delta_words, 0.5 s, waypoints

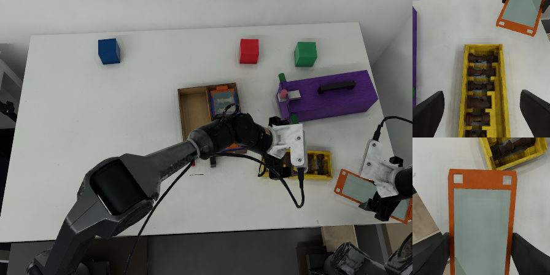R 376 792 174, -16 98 8, 42 -1 91, 64. L 200 774 262, 69 73 -1, -5 4 -100, 82. Camera 853, 0 93 37, 100 0 0

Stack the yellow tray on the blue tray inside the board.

R right 0 tipaway 0 close 41 L left 1 down 33 near 1 tipnear 1 cw 1 tipleft 3 open 1
